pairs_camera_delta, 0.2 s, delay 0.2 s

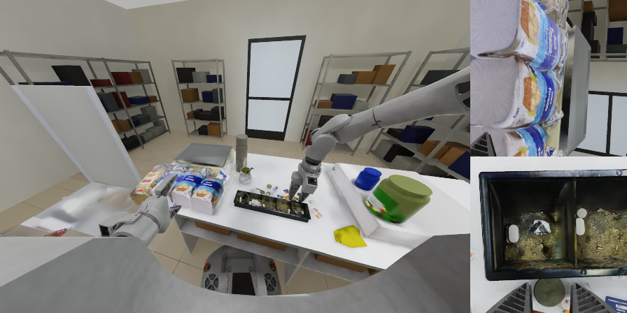R 303 218 665, -4 83 56, -96 -19 22, 35. L -223 134 500, 1 -21 98, -2 -98 -21, 119. Base. Camera 568, -1 -84 -54

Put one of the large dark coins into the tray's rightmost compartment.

R: position x=+1 y=+3 z=+2 rotation rx=+0.0 ry=-0.1 rz=+0.0 grip=+2 | L: position x=+0 y=+0 z=+0 grip=-1 | base forward=+0 left=+0 turn_left=+0.0
